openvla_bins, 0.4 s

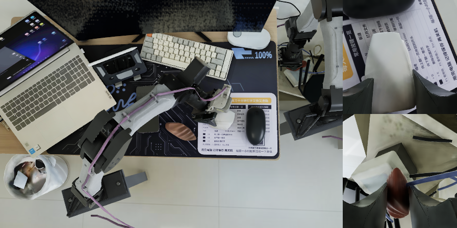R 535 -213 1276, 7 38 92, 3 -92 38, 28. L 149 12 948, 79 50 36, -39 86 -33, 44. Camera 1724, -12 -14 -98

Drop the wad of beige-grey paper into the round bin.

125 120 117 128 128 128 70 123 124 100 127 127 127 116
